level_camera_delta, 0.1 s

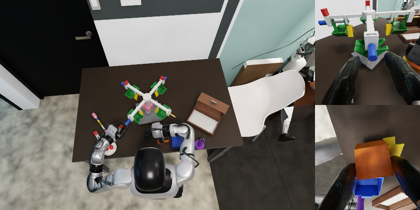R 27 1123 354, 14 99 2, -20 1 98, 52. L -180 993 379, 57 27 78, 81 -1 -59, 37. Camera 1198, 1 89 45, 100 -1 0

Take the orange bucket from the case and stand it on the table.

R493503499500500500498 L500500500500500500499
